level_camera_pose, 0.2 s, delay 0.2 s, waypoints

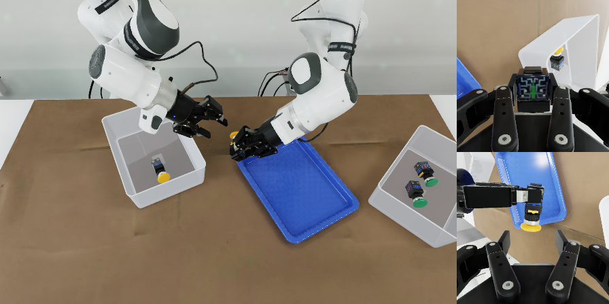R -20 648 527, 69 71 8, -71 70 -9, 63. L 41 708 486, -70 72 -4, -72 -70 -5, 39. Camera 874, 2 82 57, 100 -2 0
R495662382569571508429570491063 L510677372430572496428430495039

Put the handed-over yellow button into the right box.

R496662382570571508429570491063 L511676373430571493429430493000
